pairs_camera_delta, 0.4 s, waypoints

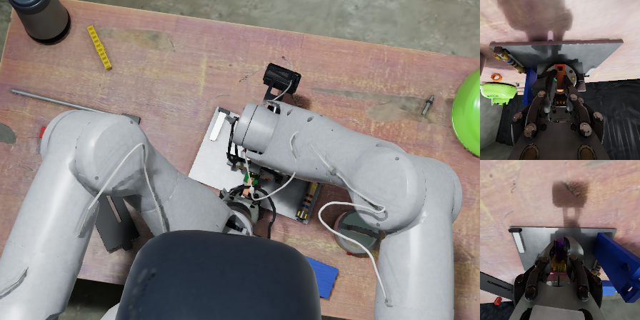R 67 -67 1254, 9 -9 99, 94 35 -5, 14. L 12 66 1216, 18 -32 93, -93 -37 5, 11. Camera 1303, 0 -15 -99

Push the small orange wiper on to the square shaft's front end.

R: position x=+0 y=+0 z=+0 rotation rx=+0.0 ry=-0.1 rz=+0.1 grip=-14 | L: position x=+1 y=-2 z=+0 rotation rx=+0.1 ry=+0.1 rz=-0.1 grip=-11
